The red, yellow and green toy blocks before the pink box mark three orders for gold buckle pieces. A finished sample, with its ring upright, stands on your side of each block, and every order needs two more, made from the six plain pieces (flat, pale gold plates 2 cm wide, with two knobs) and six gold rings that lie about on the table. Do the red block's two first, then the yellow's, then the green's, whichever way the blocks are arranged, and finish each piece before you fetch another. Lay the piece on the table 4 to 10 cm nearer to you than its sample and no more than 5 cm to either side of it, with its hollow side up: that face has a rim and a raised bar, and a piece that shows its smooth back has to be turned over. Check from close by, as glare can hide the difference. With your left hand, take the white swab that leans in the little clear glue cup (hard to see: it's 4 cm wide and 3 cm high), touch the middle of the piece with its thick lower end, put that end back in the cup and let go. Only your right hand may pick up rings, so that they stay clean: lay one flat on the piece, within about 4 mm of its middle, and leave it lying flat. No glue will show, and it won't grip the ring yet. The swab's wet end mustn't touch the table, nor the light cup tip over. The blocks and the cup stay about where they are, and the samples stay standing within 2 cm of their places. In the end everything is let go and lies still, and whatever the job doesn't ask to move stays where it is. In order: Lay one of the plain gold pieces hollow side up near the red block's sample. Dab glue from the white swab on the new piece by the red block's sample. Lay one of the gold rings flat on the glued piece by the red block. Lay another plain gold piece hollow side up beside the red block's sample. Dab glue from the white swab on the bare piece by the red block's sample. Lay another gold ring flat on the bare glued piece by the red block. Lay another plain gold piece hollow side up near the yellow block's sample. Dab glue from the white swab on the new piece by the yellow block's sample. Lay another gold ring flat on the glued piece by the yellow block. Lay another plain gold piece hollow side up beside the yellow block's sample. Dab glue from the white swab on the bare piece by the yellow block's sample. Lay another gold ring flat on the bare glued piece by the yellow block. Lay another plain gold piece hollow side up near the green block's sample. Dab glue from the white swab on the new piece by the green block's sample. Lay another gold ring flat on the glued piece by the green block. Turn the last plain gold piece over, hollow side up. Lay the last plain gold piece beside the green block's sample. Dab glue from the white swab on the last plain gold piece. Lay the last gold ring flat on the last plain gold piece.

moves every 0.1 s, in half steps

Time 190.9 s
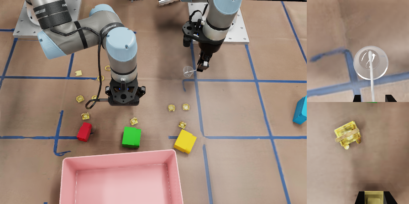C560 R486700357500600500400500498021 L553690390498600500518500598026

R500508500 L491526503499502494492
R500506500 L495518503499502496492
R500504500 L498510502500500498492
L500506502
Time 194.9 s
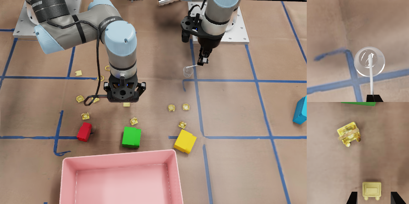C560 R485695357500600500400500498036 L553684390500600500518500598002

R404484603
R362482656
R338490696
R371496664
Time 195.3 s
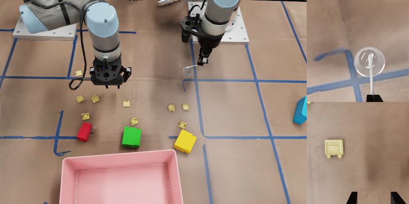C560 R471693373500600500400500498036 L553684390500600500518500598002

R381506661
R411512630
R438510594
R463508560
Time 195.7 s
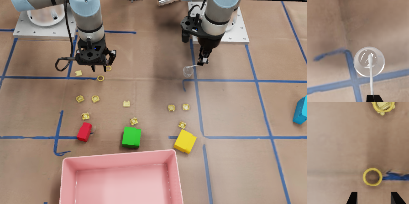C560 R459693389500600500400500498036 L553684390500600500518500598002

R480506533
R491504517
R494504509
R497502506
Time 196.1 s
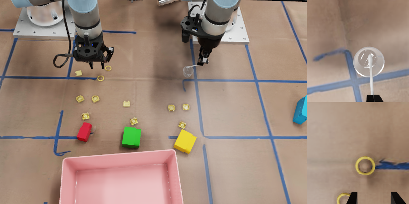C560 R458694392500600500400500498036 L553684391500600500518500598002

R499502504
hold
hold
L492496490
L470488462
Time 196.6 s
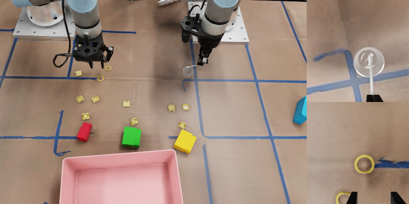C560 R457694392500600500400500498036 L553684391500600500518500598002

L433482421
L386480378500498500498
L333488346500496500498
L283504330
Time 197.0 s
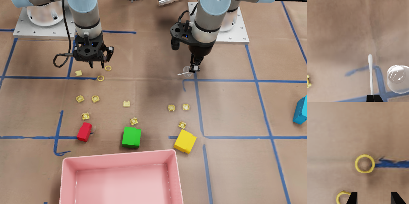C560 R458694392500600500400500498036 L541682378500600500518500598002

L317510367
L290530379500494500498
L280546401
L279554417
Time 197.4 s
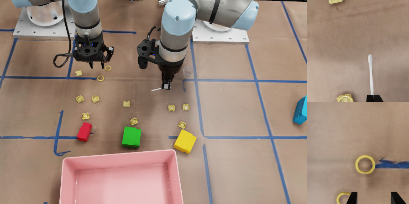C560 R458694392500600500400500498036 L516684362500600501516499599002

L309552441
L364540463
L416528481
L455516490
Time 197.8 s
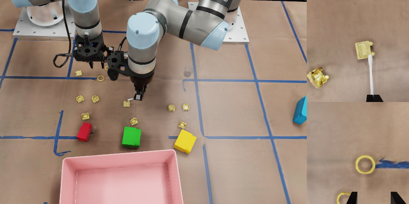C560 R458694392500600500400500498036 L498689356500600501515499599002

L479508494
L491504496
L494502497
L498502500
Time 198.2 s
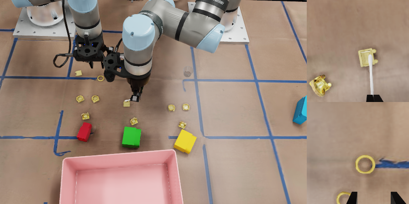C560 R458694392500600500400500498036 L496690356500600500515499599002

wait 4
L502502500
L500504500
L500506500
L500508498
L500508498
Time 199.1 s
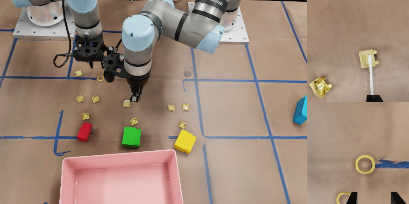C560 R458694392500600500400500498036 L496690356500600500515500599002

L500508498
L500508498
L500510498
L500508498
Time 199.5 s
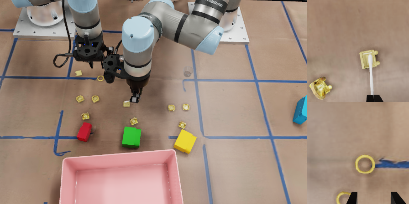C560 R458694392500600500400500498036 L496691355500600500515500599002

L500508498
L500506498
L500506500
L500504500
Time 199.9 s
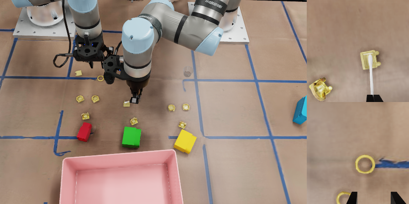C560 R458694392500600500400500498036 L496692355500600500515500599002

L502504500
L502504500
L502506500
L500506500
L500506500
L500504500
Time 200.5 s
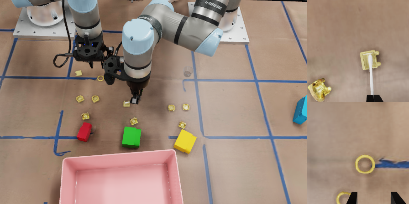C560 R458694392500600500400500498036 L496693355500600500515500599002

L500504500
hold
L500504500
L500504500
L500504500
L500500500
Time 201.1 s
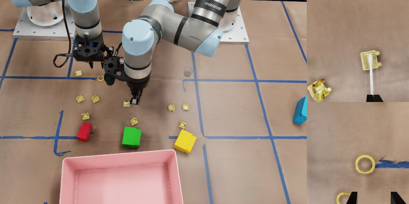C560 R458694392500600500400500498036 L496694355500600500515500599002

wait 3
L500468500
L500438500
L498438498
L498448498
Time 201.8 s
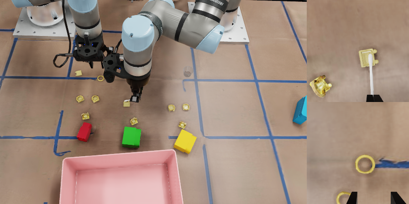C560 R458694392500600500400500498036 L496689356500600501515499599002

L498466498
L498480498
L498488498
L498492498
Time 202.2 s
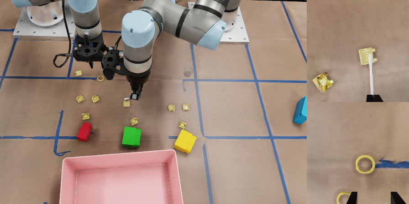C560 R458694392500600500400500498036 L496686356500600501515499599002

L498494498
L498496498
hold
hold
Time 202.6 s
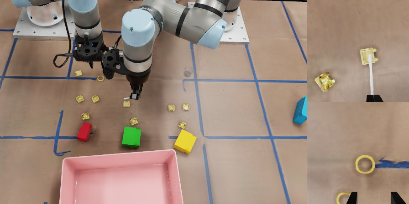C560 R458694392500600500400500498036 L496686355500600500515500599002

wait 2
L518498503
L564486516
L628474535
L695466566
L742466603
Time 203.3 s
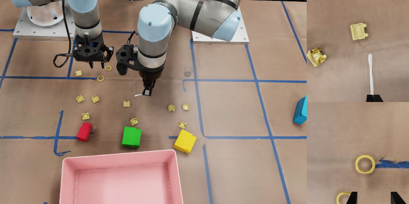C560 R458694392500600500400500498036 L509683358500600500515500599002

L699476591
L706488621500500502498
L694504641
L687520658
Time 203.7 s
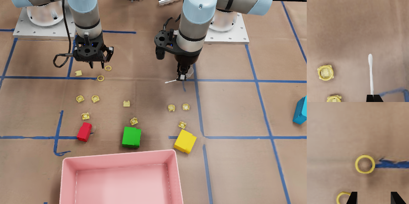C560 R458694392500600500400500498036 L535680372499600500515500599002

L661530657
L618534631
L575528591
L541520556
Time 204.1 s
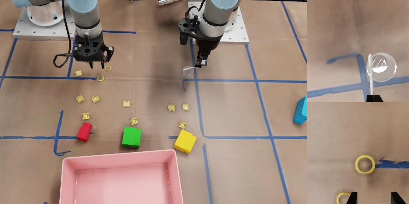C560 R458694392500600500400500498036 L550683387499600500515500599002

L521512530
L509506516
L504504509
L501504504
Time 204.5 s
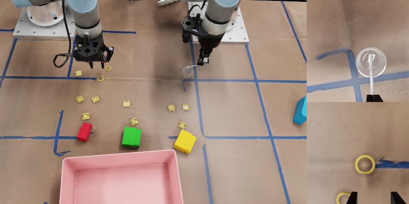C560 R458694392500600500400500498036 L553684390499600500515500599002

L501502504
hold
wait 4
R502506490 L498510498
R506512479 L498520498
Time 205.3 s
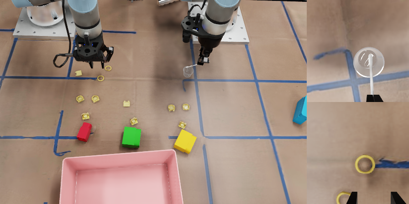C560 R458694392500600500400500498036 L553684391499600500515500599002

R510518469 L498532498
R511522463 L500538500
R513524460 L500542502
R513524460 L500542502
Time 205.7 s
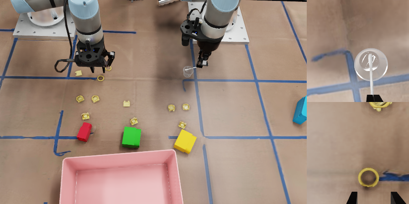C560 R459696388500600500400500498036 L553688391499600500515500599002

R510520465 L500536502
R507524475 L500526502
R505528485 L500518500
R502528490 L500510500
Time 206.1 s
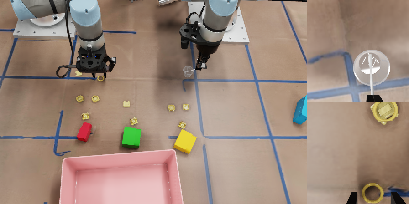C560 R460699385500600500400500498036 L553692391499600500515500599002

R501522494 L500506500
R500516498
R500510500500500500494
R500506502500500500494
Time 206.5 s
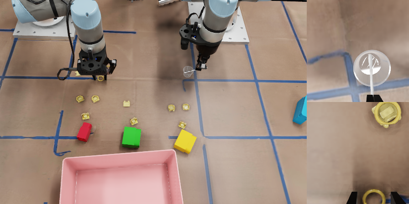C560 R460701384500600500400500498036 L553692391499600500515500599002

R500504502500500500494
hold
hold
hold
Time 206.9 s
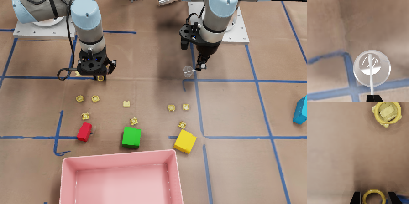C560 R460702384500600500400500498029 L553693391499600500515500599002

hold
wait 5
R500500500500500500485 L500500500500498502534
R500500500500500500485 L500500500500498502534
R500500500500500500485 L500500500500498502534
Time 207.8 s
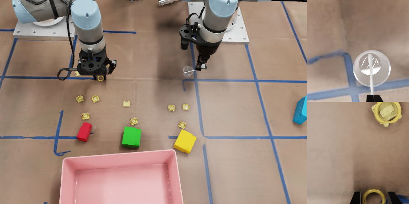C560 R460702384500600500400500498027 L553693391499600500514500599006

L500500500500500500534
R500500500500500500491 L500500500500500500526
R500500500500500500491 L500500500500500500511
R500500500500500500491
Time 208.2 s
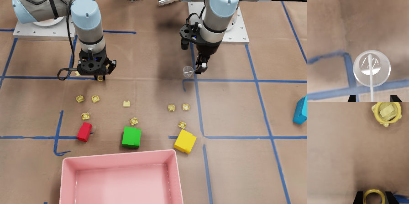C560 R460702384500600500400500498024 L553693391498600500514500599036

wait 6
R500478500 L511468498
R500456500 L523436496
R500456498 L523436496
R500462498 L519448495
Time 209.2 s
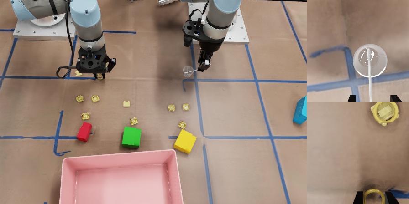C560 R460698385500600501400500498024 L554688391498600500514500599036

R500476498 L511468496
R500486498 L507482497
R500492498 L502490498
R500496498 L502494498
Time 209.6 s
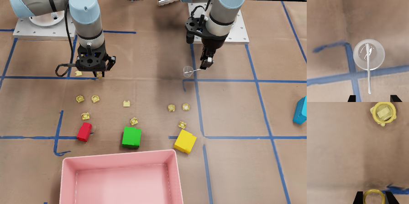C560 R460696385500600501400500498024 L555685391498600500514500599036

hold
hold
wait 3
R513498484
R548496446
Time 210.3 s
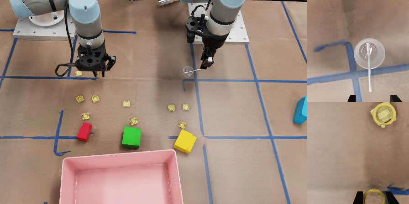C560 R460696384500600500400500498024 L556684390498600500514500599036

R595494399
R640498365
R663504353
R649508375
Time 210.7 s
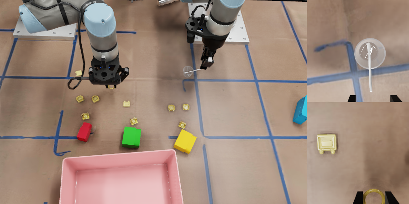C560 R474695369501600500400501498024 L556684390498600500514500599036

R609510414
R568508449
R537506476
R518506489
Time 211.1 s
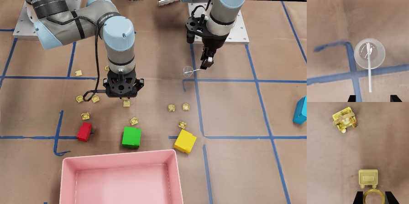C560 R485696361501600500400501498024 L556684390498600500514500599036

R509504497
R504504499
hold
hold
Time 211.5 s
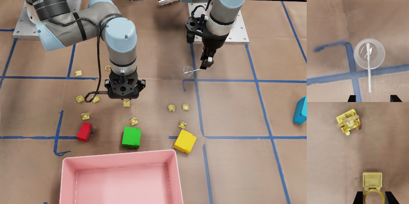C560 R486696360500600500400500498024 L556684390498600500514500599036

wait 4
R499508494
R501518486
R500526478
R501528474
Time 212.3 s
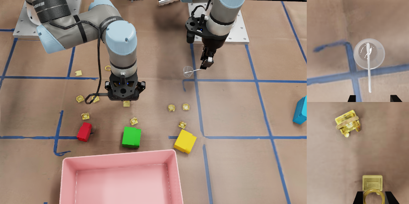C560 R486697360500600501400500498024 L556684390498600500514500599036

R502520478
R501514484
R500508490
R501504492
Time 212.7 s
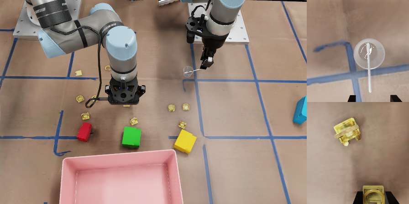C560 R486700358500600501400500498024 L556684390498600500514500599036

R501502494500500500514
R501500496500500500512
R501500496500500500512
R500500498500500500512
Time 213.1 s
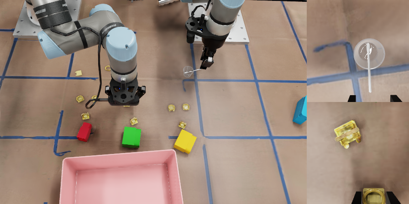C560 R486700357500600500400500498032 L556684390498600500514500599036

R500500500500500500509
hold
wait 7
R499472506
R500444512
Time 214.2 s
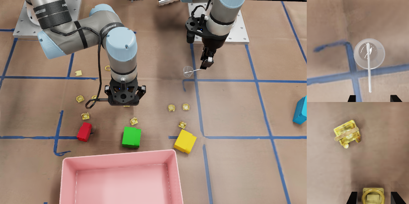C560 R486700357500600501400500498036 L556684390498600500514500599036

R499416516
R500400520
R501416514
R502440511
